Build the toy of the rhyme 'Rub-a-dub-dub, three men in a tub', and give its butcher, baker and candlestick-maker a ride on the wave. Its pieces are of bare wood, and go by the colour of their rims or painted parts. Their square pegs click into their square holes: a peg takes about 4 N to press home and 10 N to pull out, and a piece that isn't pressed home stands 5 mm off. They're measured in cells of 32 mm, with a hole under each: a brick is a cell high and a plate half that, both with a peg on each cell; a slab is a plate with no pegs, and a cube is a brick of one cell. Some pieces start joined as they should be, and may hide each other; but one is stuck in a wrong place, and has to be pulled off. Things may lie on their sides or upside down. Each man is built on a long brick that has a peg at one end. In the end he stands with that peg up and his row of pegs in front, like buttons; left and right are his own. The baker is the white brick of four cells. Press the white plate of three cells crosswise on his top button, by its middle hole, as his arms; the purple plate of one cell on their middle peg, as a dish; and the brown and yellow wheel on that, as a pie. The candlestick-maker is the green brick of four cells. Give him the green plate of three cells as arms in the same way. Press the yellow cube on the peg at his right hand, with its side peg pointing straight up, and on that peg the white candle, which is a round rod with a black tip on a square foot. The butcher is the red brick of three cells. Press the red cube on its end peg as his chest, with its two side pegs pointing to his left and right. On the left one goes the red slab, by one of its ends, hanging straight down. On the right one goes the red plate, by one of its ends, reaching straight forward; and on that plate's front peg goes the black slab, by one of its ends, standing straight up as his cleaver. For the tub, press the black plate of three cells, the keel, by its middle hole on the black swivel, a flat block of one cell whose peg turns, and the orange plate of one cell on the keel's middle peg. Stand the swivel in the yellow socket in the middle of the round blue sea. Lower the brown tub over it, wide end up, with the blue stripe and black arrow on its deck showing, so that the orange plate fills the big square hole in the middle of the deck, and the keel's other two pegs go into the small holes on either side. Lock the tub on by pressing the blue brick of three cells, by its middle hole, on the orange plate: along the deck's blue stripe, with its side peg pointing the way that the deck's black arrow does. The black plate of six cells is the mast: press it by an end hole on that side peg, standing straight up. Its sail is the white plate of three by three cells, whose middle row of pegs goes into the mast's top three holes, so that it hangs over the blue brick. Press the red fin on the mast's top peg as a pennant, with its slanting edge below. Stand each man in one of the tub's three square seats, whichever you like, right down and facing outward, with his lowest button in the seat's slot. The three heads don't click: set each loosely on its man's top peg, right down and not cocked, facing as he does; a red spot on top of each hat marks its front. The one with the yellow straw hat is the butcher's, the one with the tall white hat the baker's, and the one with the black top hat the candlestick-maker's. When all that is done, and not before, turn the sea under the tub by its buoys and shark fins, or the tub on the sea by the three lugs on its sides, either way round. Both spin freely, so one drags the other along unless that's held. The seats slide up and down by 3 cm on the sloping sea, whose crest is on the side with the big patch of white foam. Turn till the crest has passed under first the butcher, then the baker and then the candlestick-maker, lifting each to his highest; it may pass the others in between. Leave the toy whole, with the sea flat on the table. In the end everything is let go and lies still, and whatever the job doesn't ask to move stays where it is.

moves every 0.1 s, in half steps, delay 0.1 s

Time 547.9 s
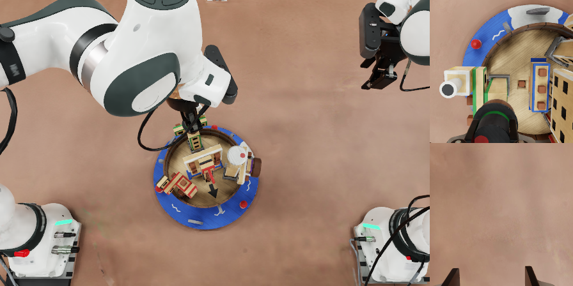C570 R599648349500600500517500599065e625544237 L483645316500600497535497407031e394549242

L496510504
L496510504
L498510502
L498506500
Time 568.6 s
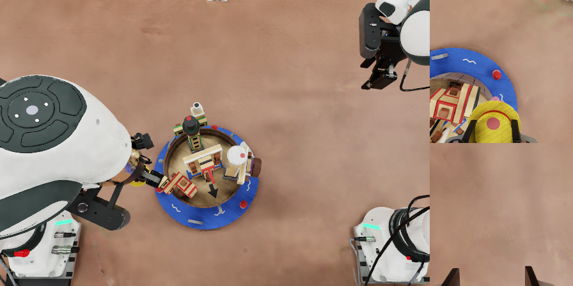C570 R599648349500600500517500599065e625544237 L456635281493599507410490542035e358553218

L608492492484538488490
L612500510484536490490
L613508524484534492490
L594522522486526494490e560458619
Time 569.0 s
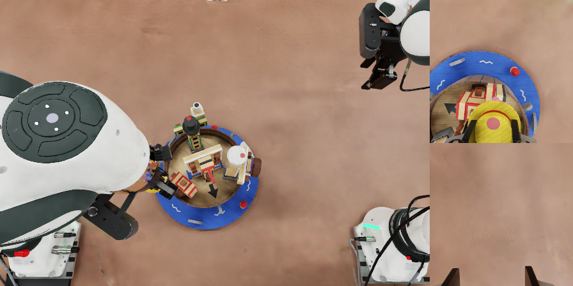C570 R599648349500600500517500599065e625544237 L466635279497600505417495556035e360550225

L576532516488520494490e550468603
L556536509492514494490
L540538503494510494490
L530534501496506494490
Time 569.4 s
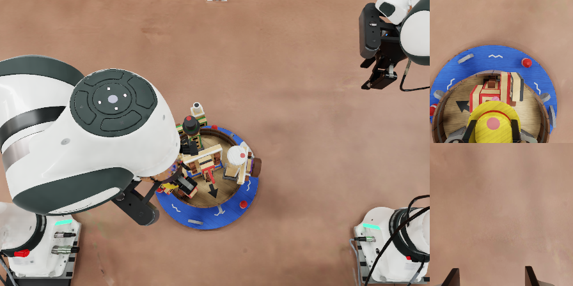C570 R599648349500600500517500599065e625544237 L474640281497600501422497562035e367546236

L522532504498504492490
L520530504498504492490
L518530504500504494490e503494534
L518520502500504494490e503494532
